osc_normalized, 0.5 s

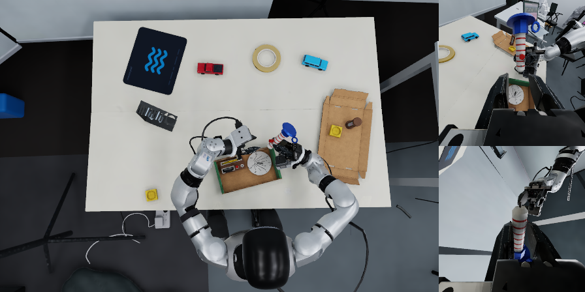R 338 -82 212, 41 83 38, -81 14 57, 22. L 337 -11 238, 13 -87 -48, -92 -29 27, 32. Camera 224 109 1222, 11 0 -99, -4 -100 0

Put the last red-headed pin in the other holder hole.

[-0.008, 0.008, 0.004, 0.008, 0.006, 0.011, 1.00, 0.024, -0.027, 0.062, -0.087, 0.024, 0.063, 0.20]
